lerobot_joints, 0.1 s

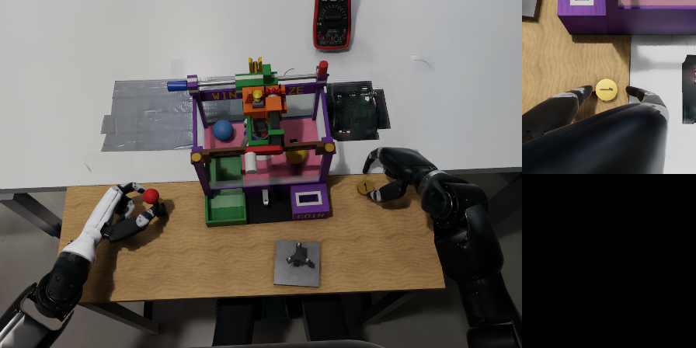R joints -35 -27 9 7 -42 16 51, 493 -194 25, -3 50 -87, 100 5 -1, 41, tips -6 82 170, -6 144 178, -16 97 119, -34 98 119, -51 98 109. L joints -24 49 -37 -5 -26 13 14, 458 193 61, 28 -90 -34, 95 30 0, 9, tips -13 100 168, -14 138 175, 1 103 122, 22 107 121, 38 110 118. Camera 149 -7 872, 40 1 -92, -3 -100 -3
{"right_j1.pos": -35.3, "right_j2.pos": -26.7, "right_j3.pos": 8.7, "right_j4.pos": 6.9, "right_j5.pos": -42.0, "right_j6.pos": 16.1, "right_j7.pos": 51.4, "right_grip.pos": 43, "right_thumb_x.pos": -5.6, "right_thumb_y.pos": 82.2, "right_thumb_z.pos": 169.7, "right_index_x.pos": -5.8, "right_index_y.pos": 144.4, "right_index_z.pos": 177.7, "right_middle_x.pos": -16.3, "right_middle_y.pos": 96.5, "right_middle_z.pos": 119.3, "right_ring_x.pos": -34.0, "right_ring_y.pos": 97.6, "right_ring_z.pos": 119.1, "right_little_x.pos": -50.8, "right_little_y.pos": 97.8, "right_little_z.pos": 108.7, "left_j1.pos": -24.0, "left_j2.pos": 48.7, "left_j3.pos": -36.8, "left_j4.pos": -5.0, "left_j5.pos": -26.5, "left_j6.pos": 12.8, "left_j7.pos": 13.7, "left_grip.pos": 10, "left_thumb_x.pos": -13.4, "left_thumb_y.pos": 99.7, "left_thumb_z.pos": 167.8, "left_index_x.pos": -14.1, "left_index_y.pos": 138.1, "left_index_z.pos": 174.8, "left_middle_x.pos": 1.1, "left_middle_y.pos": 103.1, "left_middle_z.pos": 121.6, "left_ring_x.pos": 21.8, "left_ring_y.pos": 106.8, "left_ring_z.pos": 120.8, "left_little_x.pos": 37.6, "left_little_y.pos": 109.9, "left_little_z.pos": 117.7}

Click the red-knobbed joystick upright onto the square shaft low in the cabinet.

{"right_j1.pos": -34.7, "right_j2.pos": -26.3, "right_j3.pos": 8.7, "right_j4.pos": 7.3, "right_j5.pos": -42.4, "right_j6.pos": 15.5, "right_j7.pos": 50.6, "right_grip.pos": 49, "right_thumb_x.pos": -5.6, "right_thumb_y.pos": 82.6, "right_thumb_z.pos": 169.6, "right_index_x.pos": -5.8, "right_index_y.pos": 144.0, "right_index_z.pos": 177.7, "right_middle_x.pos": -16.3, "right_middle_y.pos": 96.6, "right_middle_z.pos": 119.3, "right_ring_x.pos": -33.9, "right_ring_y.pos": 97.6, "right_ring_z.pos": 119.0, "right_little_x.pos": -50.8, "right_little_y.pos": 97.8, "right_little_z.pos": 108.7, "left_j1.pos": -24.6, "left_j2.pos": 49.0, "left_j3.pos": -36.9, "left_j4.pos": -4.5, "left_j5.pos": -27.8, "left_j6.pos": 12.8, "left_j7.pos": 12.7, "left_grip.pos": 0, "left_thumb_x.pos": -13.4, "left_thumb_y.pos": 99.7, "left_thumb_z.pos": 167.8, "left_index_x.pos": -14.1, "left_index_y.pos": 137.9, "left_index_z.pos": 174.8, "left_middle_x.pos": 1.1, "left_middle_y.pos": 103.1, "left_middle_z.pos": 121.5, "left_ring_x.pos": 21.8, "left_ring_y.pos": 106.8, "left_ring_z.pos": 120.8, "left_little_x.pos": 37.6, "left_little_y.pos": 109.9, "left_little_z.pos": 117.7}
